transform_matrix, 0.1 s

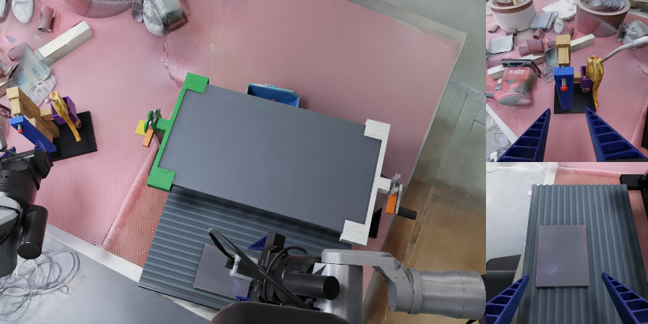R 225 24 115, 7 61 -79, 99 -12 0, 102. L 407 503 216, 75 33 -58, 40 -92 0, 50. Camera 137 17 1105, 31 4 -95, 13 -99 0
right matrix: 0.097 0.993 0.072 0.225 0.785 -0.121 0.607 0.024 0.612 -0.002 -0.791 0.115; gripper: 0.102
left matrix: 0.527 0.401 0.749 0.407 0.233 -0.916 0.326 0.503 0.817 0.003 -0.577 0.216; gripper: 0.050

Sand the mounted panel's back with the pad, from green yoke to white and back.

right matrix: 0.100 0.992 0.078 0.226 0.786 -0.127 0.605 0.035 0.610 0.001 -0.793 0.103; gripper: 0.103
left matrix: 0.527 0.401 0.749 0.407 0.233 -0.916 0.326 0.503 0.817 0.003 -0.576 0.216
